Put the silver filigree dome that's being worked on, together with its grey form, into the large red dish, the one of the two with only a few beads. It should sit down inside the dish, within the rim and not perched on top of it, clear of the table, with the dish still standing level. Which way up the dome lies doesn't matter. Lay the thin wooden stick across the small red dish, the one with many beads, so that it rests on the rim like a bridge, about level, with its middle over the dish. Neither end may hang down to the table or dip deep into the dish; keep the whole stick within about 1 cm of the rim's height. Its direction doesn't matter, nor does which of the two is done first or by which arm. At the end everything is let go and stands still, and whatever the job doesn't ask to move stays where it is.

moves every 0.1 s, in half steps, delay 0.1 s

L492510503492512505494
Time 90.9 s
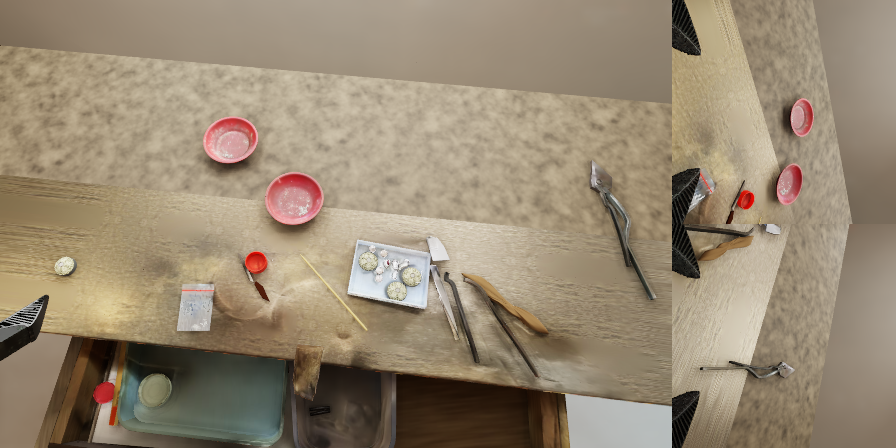C568 R621623263476559577596503528095e598633169 L407625286542559569587497451095e408634188

L486520507483526511494
L477534510473540520490
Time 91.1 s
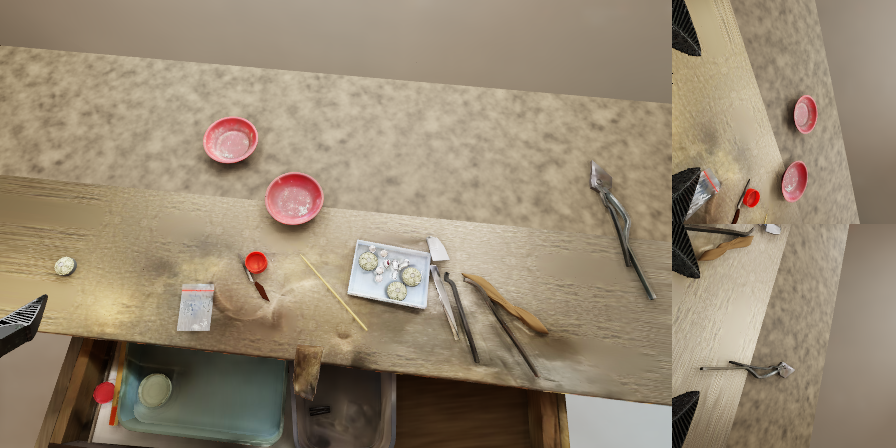C568 R621623263476559577596503528095e598633169 L406626286544562565584497445093e404631189

L469544510468550526492e399392514
L465548513468552530490e405382521
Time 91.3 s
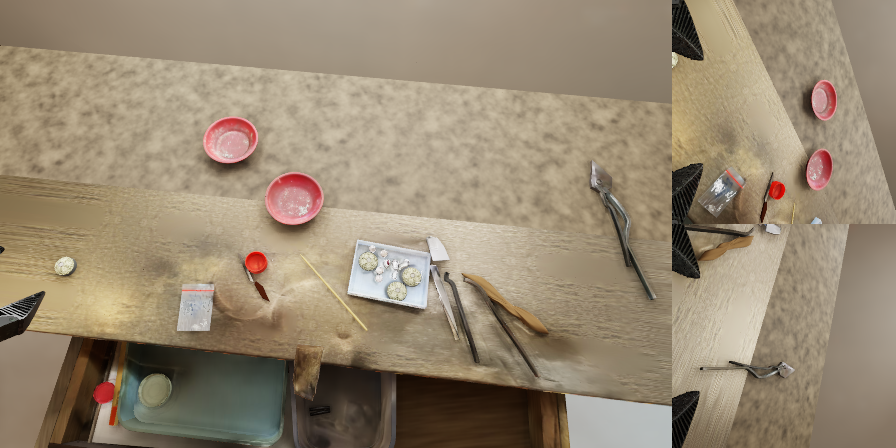C568 R621623263476559577596503528095e598633169 L403630288549574546570498429086e393620191

L461550509470552534493
L465550509475552536490
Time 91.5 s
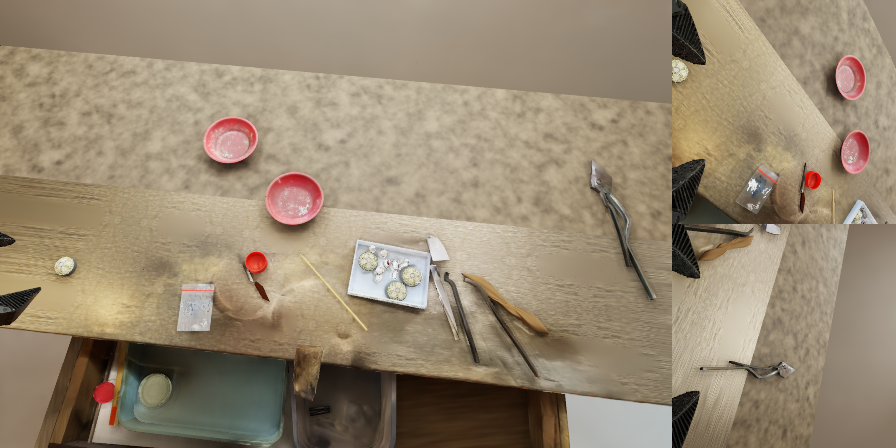C568 R621623263476559577596503528095e598633169 L399635289546584529555499417081e385610195

L463548511479552538493e452408550
L465546513483554539490e461410545
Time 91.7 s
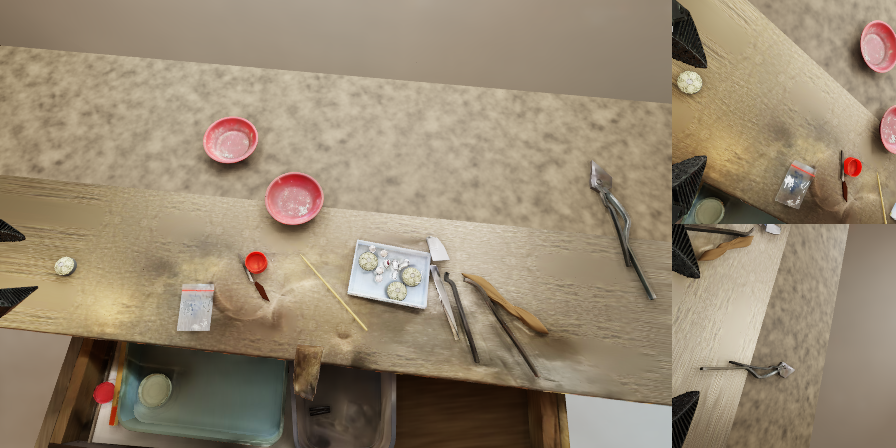C568 R621623263476559577596503528095e598633169 L396639291538591515538500408076e380601200

L463546511485552543493
L463546511491552543490
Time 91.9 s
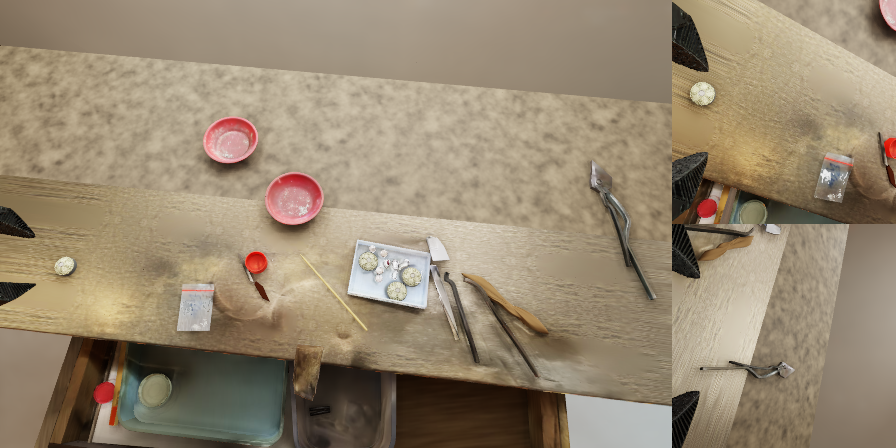C568 R621623263476559577596503528095e598633169 L392644292525597505519500402071e377594204

L467544511495554540493
L475536508498540530490
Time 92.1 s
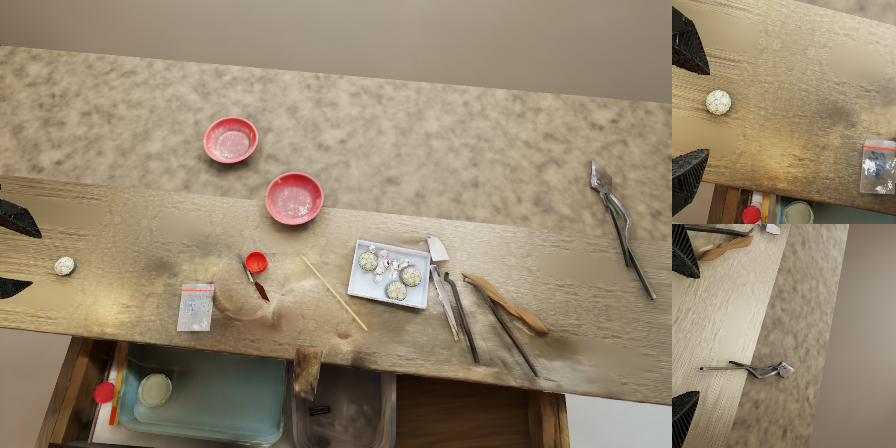C568 R621623263476559577596503528095e598633169 L388648294510600500499500400066e376591208

L483526507502530522493e495474508
L490514503501516512495e496480502
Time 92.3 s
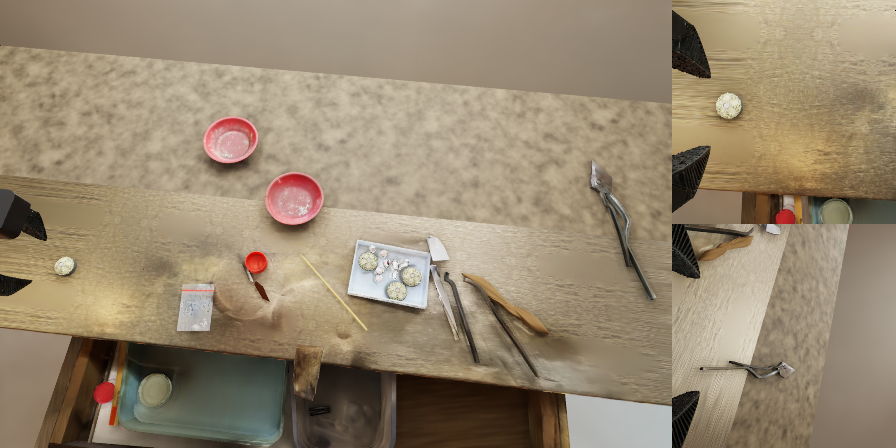C568 R621623263476559577596503528095e598633169 L386650295504600500491501400062e376589209

L496504496498504504500
hold
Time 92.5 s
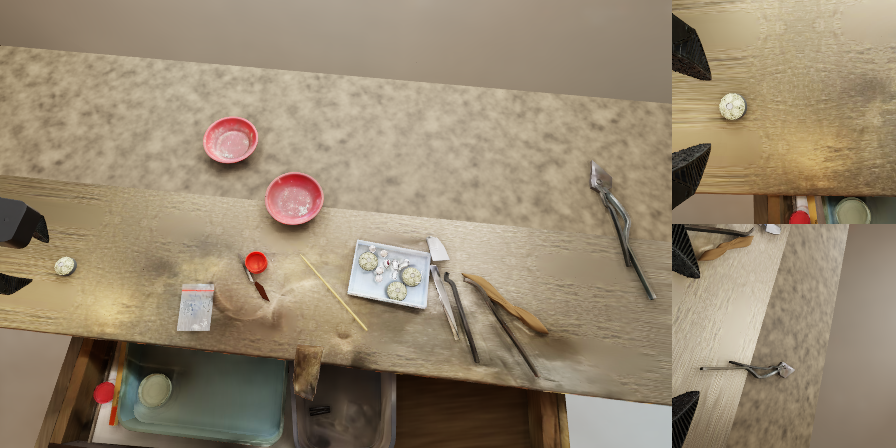C568 R621623263476559577596503528095e598633169 L386651295500600500486500401059e375587209

hold
hold
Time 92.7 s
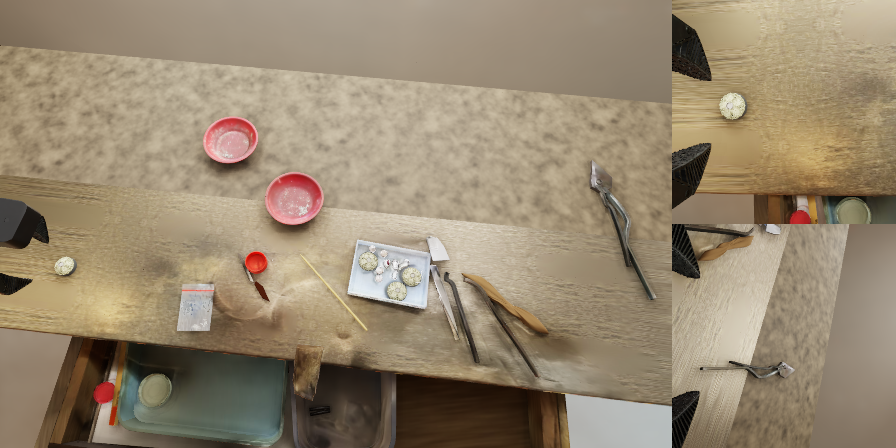C568 R621623263476559577596503528095e598633169 L386651295500600500486500401059e375587209

hold
L512518505
L523536510
L518546505
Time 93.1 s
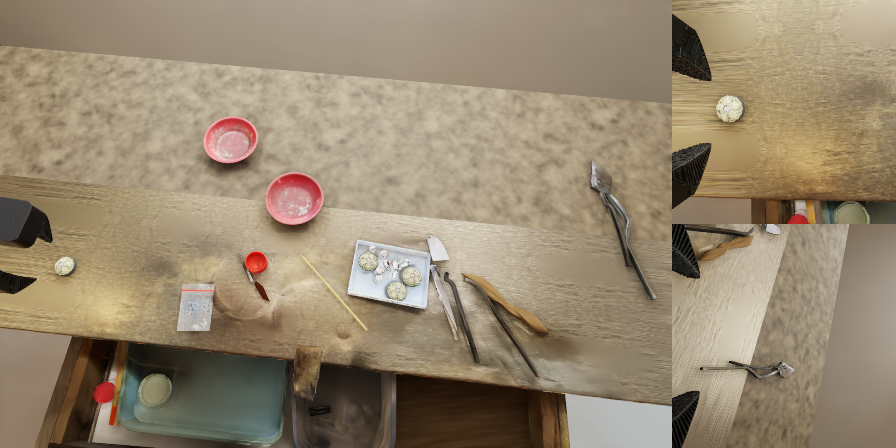C568 R621623263476559577596503528095e598633169 L387653296500600501487501401059e375587210

L506548500
L500536498498500500495
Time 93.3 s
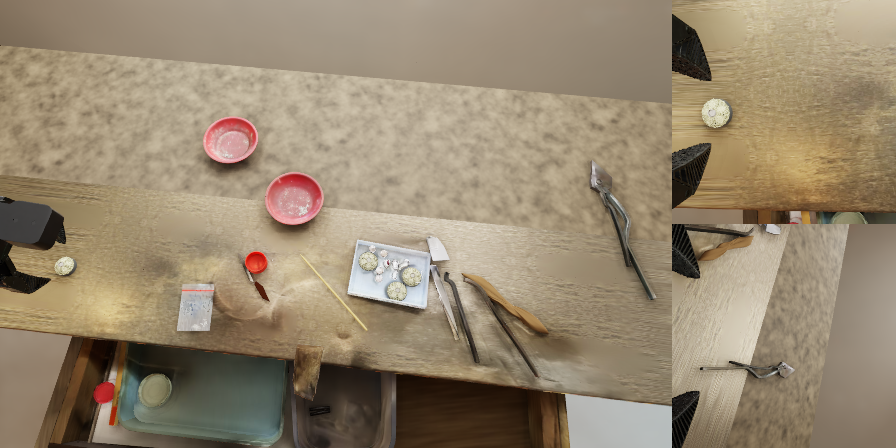C568 R621623263476559577596503528095e598633169 L389658296500600501486501401059e375587211

L500526498498500500495
L500514500500500500460
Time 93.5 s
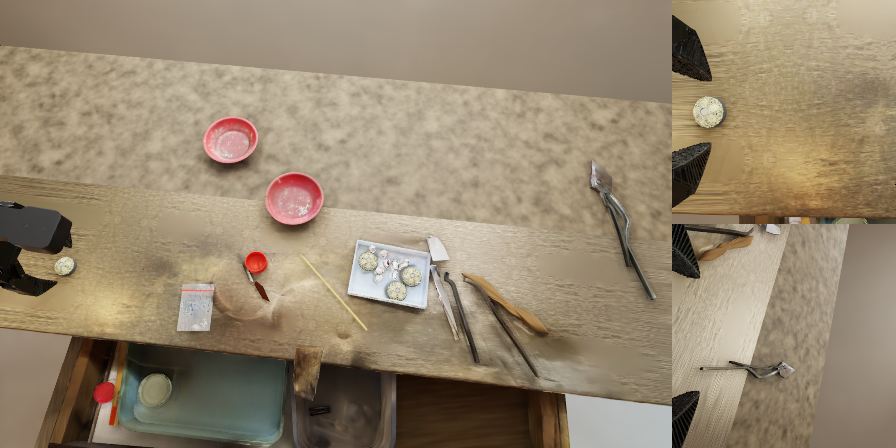C568 R621623263476559577596503528095e598633169 L389662296500600500486500401056e375587211

L498506498500500500460
L498502500500500500460
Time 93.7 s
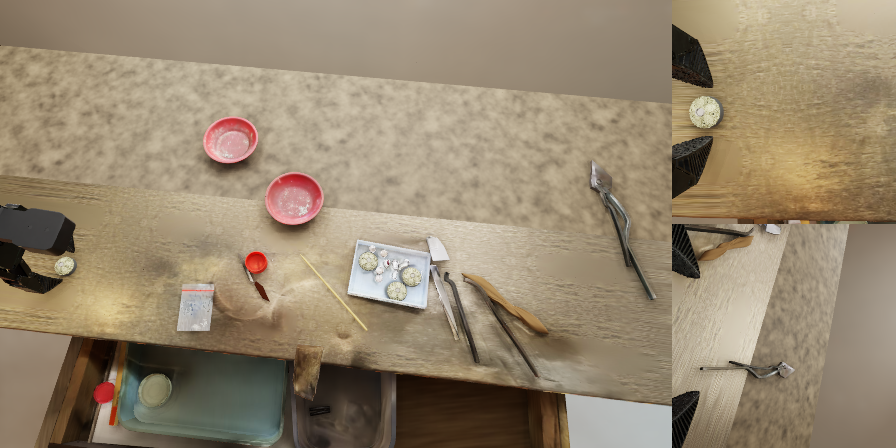C568 R621623263476559577596503528095e598633169 L389662296500600500486500401031e375587211

L498502500500500500469
L498502500500500500469
